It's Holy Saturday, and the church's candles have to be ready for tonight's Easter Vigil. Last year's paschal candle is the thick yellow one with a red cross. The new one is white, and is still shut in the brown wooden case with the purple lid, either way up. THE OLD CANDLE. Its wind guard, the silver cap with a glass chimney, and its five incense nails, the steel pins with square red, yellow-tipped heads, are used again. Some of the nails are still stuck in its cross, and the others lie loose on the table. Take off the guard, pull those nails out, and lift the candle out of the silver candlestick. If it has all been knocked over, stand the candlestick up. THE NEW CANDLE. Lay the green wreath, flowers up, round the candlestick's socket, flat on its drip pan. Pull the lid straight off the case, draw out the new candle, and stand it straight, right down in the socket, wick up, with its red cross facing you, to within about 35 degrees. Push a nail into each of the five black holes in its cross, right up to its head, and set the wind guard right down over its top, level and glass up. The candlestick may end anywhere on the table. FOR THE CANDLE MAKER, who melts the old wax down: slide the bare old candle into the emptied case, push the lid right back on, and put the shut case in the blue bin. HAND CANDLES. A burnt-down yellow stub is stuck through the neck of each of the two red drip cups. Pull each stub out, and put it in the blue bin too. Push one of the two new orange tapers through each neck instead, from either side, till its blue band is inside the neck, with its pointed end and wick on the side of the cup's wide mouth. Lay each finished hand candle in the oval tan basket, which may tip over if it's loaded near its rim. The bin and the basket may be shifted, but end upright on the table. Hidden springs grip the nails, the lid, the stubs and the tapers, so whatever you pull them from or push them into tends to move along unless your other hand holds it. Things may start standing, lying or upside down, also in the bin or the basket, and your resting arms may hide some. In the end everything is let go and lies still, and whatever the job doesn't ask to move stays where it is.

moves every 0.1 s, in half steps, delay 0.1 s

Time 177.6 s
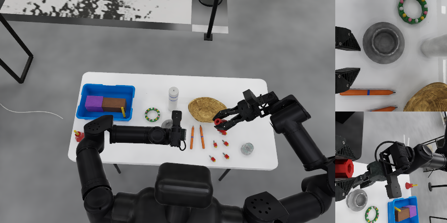C564 R557744352423561484492515599033e636708279 L520806357502596528600500492033e432726326

L541516481500504502500e542486517
L546516481
L553518474498504500500
L541518481
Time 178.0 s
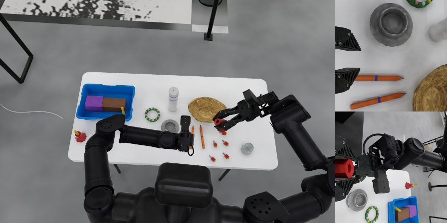C564 R557744352423561484492515599033e636708279 L530810353503596527599500489033e441726328

L532514486498502500500e536494506
L528512485e531488508
L521508494
L517506494
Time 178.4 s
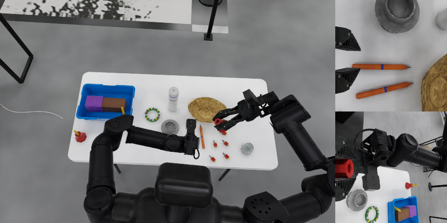C564 R557744352423561484492515599033e636708279 L535812350503596526599500488033e447727329

L515506494
L515506494500502500500
L513506493e516492504
L513506493e518490504
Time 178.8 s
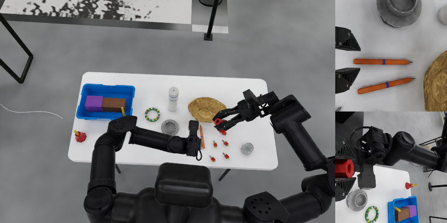C564 R557744352423561484492515599033e636708279 L538814349503596526599500488033e450727329

L512502497
L506500501
hold
hold
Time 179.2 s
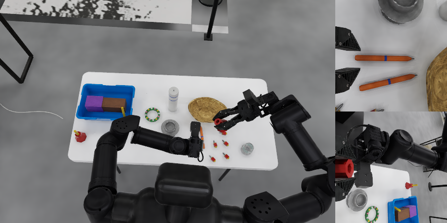C564 R557744352423561484492515599033e636708279 L539814348503596526599500487033e452726329

hold
L499514506
L499528512
L497534510
L499530508
L500524504
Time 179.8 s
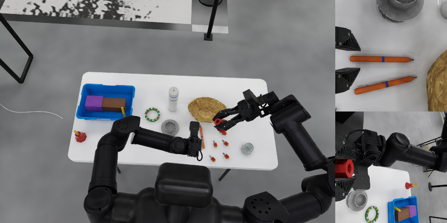C564 R557744352423561484492515599033e636708279 L539819350503596526599500488033e453727328

L500514502
L500512500
L502512502
L502516502
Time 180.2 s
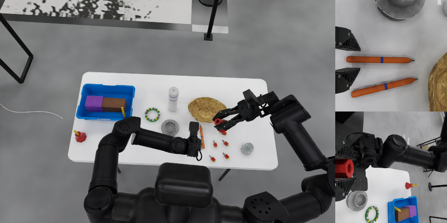C564 R557744352423561484492515599033e636708279 L539822351503596526599500488033e454729328

L502516502
L502516502
L500510500
L500504498498500500472e497512494
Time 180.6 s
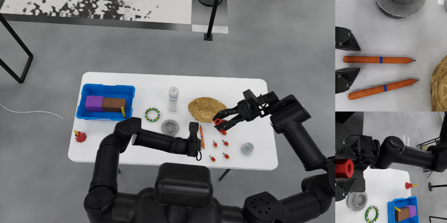C564 R557744352423561484492515599033e636708279 L539825352503596526599500488033e454730327

L502500498498500500472e497512494
L500500500498500500479
L502500500500500500492
L500500500500500500492
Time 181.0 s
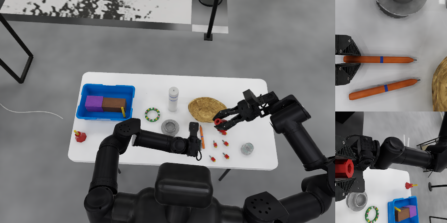C564 R557744352423561484492515599033e636708279 L539825352503597525599500488014e454731327

L500500500500500500492
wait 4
L494490501
L488480501502502500490
L486472502
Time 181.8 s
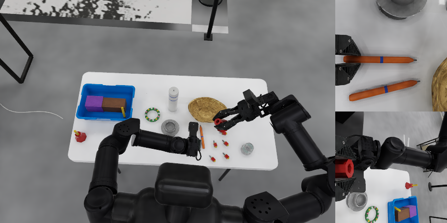C564 R557744352423561484492515599033e636708279 L537823352503597526599500488014e452730327

L486470500504502498490
R482520502509498495490 L484466502504502496490
R464542502519496490490 L480464500
R451556492521492488490 L471454503504504498490
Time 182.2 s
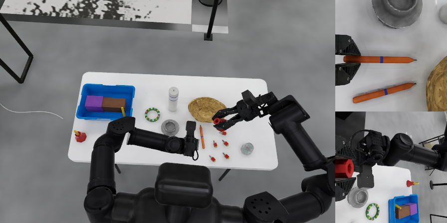C564 R554747353425565489492508599033e635709279 L533817352504596528599500486014e446727328

R447560490521490488490 L468446502506506497490
R451554492519490490490 L468450502506506497490
R453550490519490492490 L462452502506506497490
R455550493519492490490 L452452500508506497490
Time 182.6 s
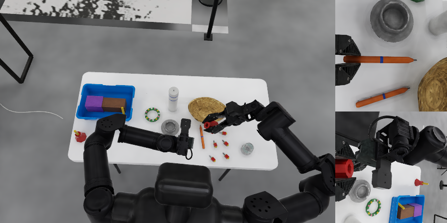C564 R546758353431572496487492599033e634712279 L526808352507595531598499482014e436722329

R451554490519492490490 L445450502508506497490e438452499
R467534492511494495490 L468468498504504498490e464460502
R467534490511494495490 L460484501506506499490
R462544500519494490490 L442496499508508497490
